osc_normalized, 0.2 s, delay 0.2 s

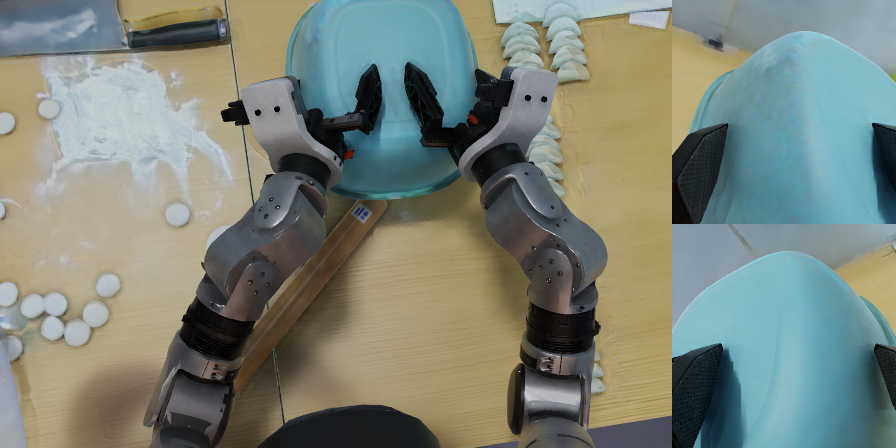R 407 -153 162, 94 20 -28, 2 -84 -54, 82. L 419 -43 165, 87 -37 -32, -17 -84 52, 82. Camera 87 6 967, 23 -4 -97, -16 -99 0

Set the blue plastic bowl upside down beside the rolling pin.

[-0.175, 0.001, -0.002, 0.001, -0.008, -0.035, -1.00, -0.160, -0.005, 0.003, 0.016, 0.021, -0.141, -0.97]
